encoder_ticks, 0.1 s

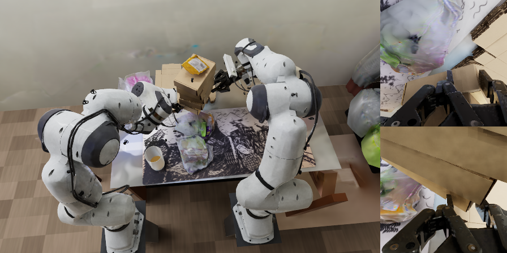R joints -5 32 -1 -102 55 109 45, 619 -181 141, -6 78 -62, 100 9 1, 36. L joints -6 12 -26 -135 -58 170 79, 520 7 144, 29 -44 -85, 83 56 -1, 40. Camera -137 -19 1165, 46 -2 -89, -8 -100 -2
1992,2416,2040,888,2670,3290,2564,36,1977,2180,1754,512,1388,3977,2946,40

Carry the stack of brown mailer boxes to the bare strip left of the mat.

2018,2410,2063,875,2672,3293,2570,26,2006,2145,1725,481,1278,3986,3024,31
